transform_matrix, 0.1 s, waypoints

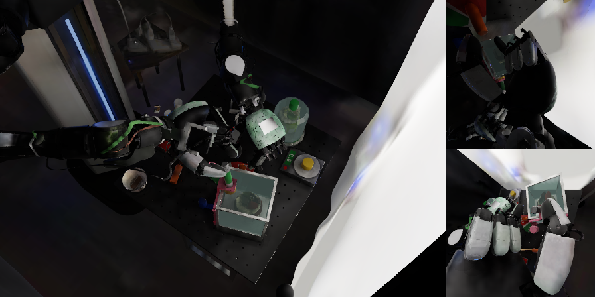R 534 -108 247, 64 -8 -77, 14 -97 21, 37, tips 41 105 69, 45 41 75, 24 75 5, 38 75 -8, 53 71 -22. L 519 -2 70, -12 -70 -71, 98 -18 1, 30, tips 22 -101 76, 22 -44 77, 16 -73 12, 32 -74 0, 49 -73 -10. Camera 724 -396 902, -28 41 -87, 82 57 0
right matrix: 0.757 0.141 0.638 0.534 0.245 -0.967 -0.077 -0.108 0.605 0.214 -0.767 0.247; gripper: 0.037; thumb: 0.041 0.105 0.069; index: 0.045 0.041 0.075; middle: 0.024 0.075 0.005; ring: 0.038 0.075 -0.008; little: 0.053 0.071 -0.022
left matrix: 0.131 0.984 -0.120 0.519 0.695 -0.178 -0.696 -0.002 -0.707 0.008 -0.708 0.070; gripper: 0.030; thumb: 0.022 -0.101 0.076; index: 0.022 -0.044 0.077; middle: 0.016 -0.073 0.012; ring: 0.032 -0.074 0.000; little: 0.049 -0.073 -0.010

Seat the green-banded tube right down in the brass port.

right matrix: 0.763 0.134 0.633 0.536 0.236 -0.968 -0.080 -0.112 0.602 0.211 -0.770 0.238; gripper: 0.036; index: 0.045 0.042 0.074
left matrix: 0.131 0.984 -0.119 0.519 0.696 -0.177 -0.696 -0.001 -0.706 0.008 -0.709 0.069; gripper: 0.027; index: 0.022 -0.043 0.077
